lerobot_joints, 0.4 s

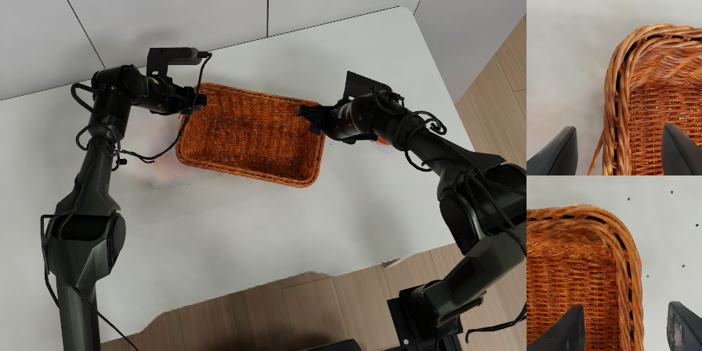R joints 10 100 -59 9 31 33, 384 -227 117, 35 14 -93, -46 -84 -30, 46. L joints -19 144 -134 -19 64 10, 520 35 111, 18 -42 -89, -45 -84 30, 46. Camera 23 12 1013, 31 -9 -95, -28 -96 0
{"right_j1.pos": 10.5, "right_j2.pos": 100.4, "right_j3.pos": -59.2, "right_j4.pos": 8.6, "right_j5.pos": 30.6, "right_j6.pos": 32.6, "right_grip.pos": 46, "left_j1.pos": -19.1, "left_j2.pos": 144.0, "left_j3.pos": -134.1, "left_j4.pos": -19.1, "left_j5.pos": 64.5, "left_j6.pos": 10.5, "left_grip.pos": 46}

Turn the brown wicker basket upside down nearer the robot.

{"right_j1.pos": 10.6, "right_j2.pos": 103.4, "right_j3.pos": -58.1, "right_j4.pos": 8.9, "right_j5.pos": 25.4, "right_j6.pos": 31.4, "right_grip.pos": 45, "left_j1.pos": -19.8, "left_j2.pos": 148.3, "left_j3.pos": -139.7, "left_j4.pos": -18.0, "left_j5.pos": 65.5, "left_j6.pos": 8.7, "left_grip.pos": 45}
